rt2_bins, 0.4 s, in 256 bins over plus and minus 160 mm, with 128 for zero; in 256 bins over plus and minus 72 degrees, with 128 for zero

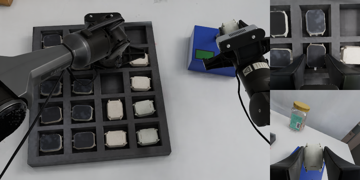R 389 -243 172, 95 9 -30, 20 -91 35, 37. L 383 28 41, 32 2 -95, 7 -100 0, 41. Camera -10 0 724, 41 -5 -91, -1 -100 5

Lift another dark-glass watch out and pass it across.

0 128 128 128 128 128 128 188 128 128 138 128 127 128 182
